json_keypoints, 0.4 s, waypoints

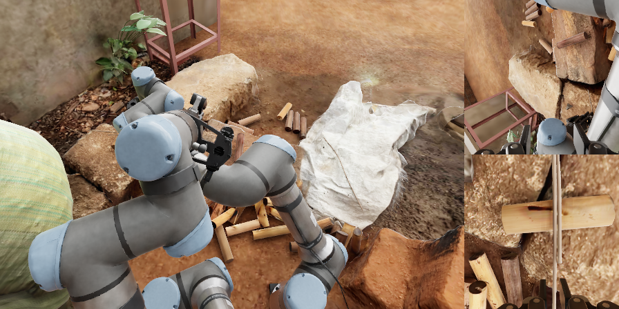R 614 278 212, 0 -2 -100, 98 -22 0, 17. L 316 91 628, 73 -10 -68, -59 40 -70, 46. Camera -103 31 1100, 57 -4 -82, -3 -100 3
{"right": {"points": [614.5, 280.8, 332.2, 596.1, 281.8, 212.2, 631.9, 273.8, 212.3]}, "left": {"points": [227.8, 102.4, 708.8, 295.9, 104.4, 604.5, 335.2, 77.5, 650.8]}}

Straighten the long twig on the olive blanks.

{"right": {"points": [616.2, 276.5, 326.7, 597.7, 278.3, 206.7, 633.1, 270.4, 206.7]}, "left": {"points": [227.8, 102.5, 708.6, 295.9, 104.6, 604.3, 335.4, 77.5, 650.9]}}
